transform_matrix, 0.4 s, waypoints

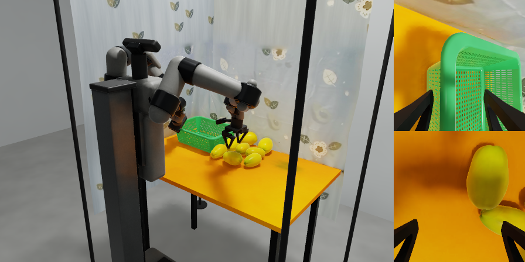R 397 -171 137, -2 9 -100, 100 0 -2, 89. L 461 246 116, 64 48 -60, 70 -4 71, 54. Camera -812 -937 720, 72 60 -34, 64 -77 0
right matrix: 0.005 1.000 -0.021 0.397 0.996 -0.003 0.093 -0.171 0.093 -0.021 -0.995 0.137; gripper: 0.089
left matrix: -0.314 0.700 0.642 0.461 0.878 -0.043 0.476 0.246 0.361 0.713 -0.601 0.116; gripper: 0.054

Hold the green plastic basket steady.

right matrix: 0.004 0.995 -0.103 0.426 0.983 0.015 0.184 -0.162 0.185 -0.102 -0.978 0.119
left matrix: -0.315 0.718 0.621 0.461 0.878 -0.028 0.478 0.249 0.360 0.696 -0.622 0.105; gripper: 0.050
